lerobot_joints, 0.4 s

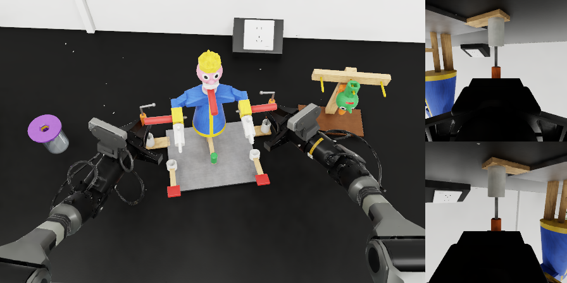R joints 0 141 -98 -62 -47 44, 621 -165 101, 79 59 -15, -60 80 -2, 13. L joints -10 132 -78 24 -43 -16, 587 133 106, 89 -44 -12, 45 89 1, 13. Camera 135 -4 824, 49 -2 -87, -3 -100 1
{"right_j1.pos": 0.1, "right_j2.pos": 141.1, "right_j3.pos": -97.6, "right_j4.pos": -61.7, "right_j5.pos": -46.9, "right_j6.pos": 44.0, "right_grip.pos": 15, "left_j1.pos": -9.7, "left_j2.pos": 132.2, "left_j3.pos": -77.7, "left_j4.pos": 24.3, "left_j5.pos": -43.0, "left_j6.pos": -15.9, "left_grip.pos": 15}

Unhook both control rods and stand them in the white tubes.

{"right_j1.pos": 1.1, "right_j2.pos": 141.4, "right_j3.pos": -97.5, "right_j4.pos": -61.5, "right_j5.pos": -45.1, "right_j6.pos": 41.1, "right_grip.pos": 0, "left_j1.pos": -11.0, "left_j2.pos": 133.2, "left_j3.pos": -78.3, "left_j4.pos": 22.7, "left_j5.pos": -41.5, "left_j6.pos": -11.9, "left_grip.pos": 0}
